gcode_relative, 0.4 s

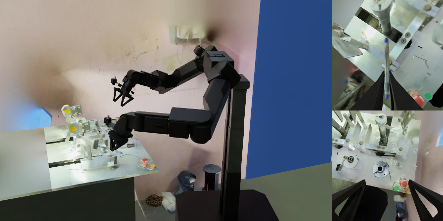R 637 -96 154, 50 28 -82, 47 -88 -1, 99. L 629 375 96, 44 -18 -88, -58 -80 -12, 10. Base. Camera 464 1854 812, -4 -94 -34, -100 5 0

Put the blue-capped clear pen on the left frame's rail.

T2 G91 G1 X6.5 Y2.5 Z-4.1 A0.0 B-0.4 C1.3 S0.0
